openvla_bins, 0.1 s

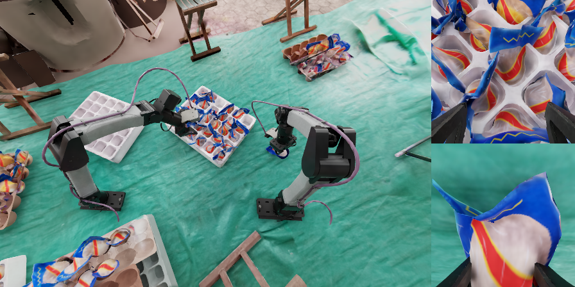R 321 34 779, 20 59 78, 83 -53 18, 40. L -104 -80 759, 65 22 72, 16 89 -42, 63. Camera 788, -2 -38 -92

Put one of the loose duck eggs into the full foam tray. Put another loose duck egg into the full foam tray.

116 113 123 147 126 135 102 109 125 128 127 118 120 166
